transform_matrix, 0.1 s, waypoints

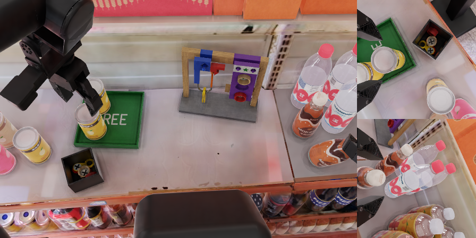R 332 -361 149, 82 11 -56, -11 -93 -35, 68. L 439 261 137, 0 1 -100, 51 86 1, 73. Camera 1 -2 852, 49 4 -87, 2 -100 -4
right matrix: 0.559 -0.113 0.821 0.332 -0.348 -0.931 0.109 -0.361 0.752 -0.347 -0.560 0.149; gripper: 0.068
left matrix: -0.862 0.507 -0.003 0.439 0.507 0.862 0.011 0.261 0.008 0.008 -1.000 0.137; gripper: 0.073

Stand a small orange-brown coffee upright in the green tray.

right matrix: 0.564 -0.105 0.819 0.332 -0.338 -0.934 0.113 -0.361 0.754 -0.341 -0.562 0.149; gripper: 0.027
left matrix: -0.867 0.498 -0.008 0.439 0.498 0.867 0.009 0.261 0.011 0.003 -1.000 0.137; gripper: 0.074
